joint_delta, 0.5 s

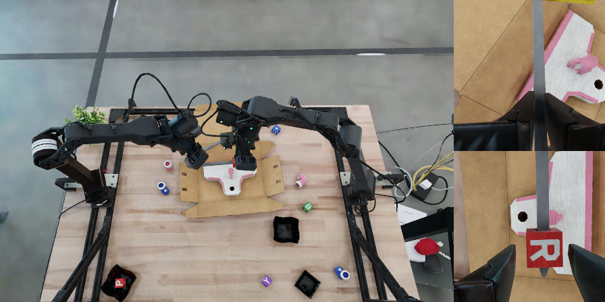R joints -17 121 113 -74 -17 -18, 80 -31 164, -25 22 -94, 97 6 -24, 41. L joints 20 89 61 -31 3 -18, 124 101 142, 13 -52 -84, -80 -55 22, 9. Camera -305 10 1041, 43 0 -90, -1 -100 0

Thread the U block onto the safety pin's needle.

R421267150727528538507 L500500500500500500491
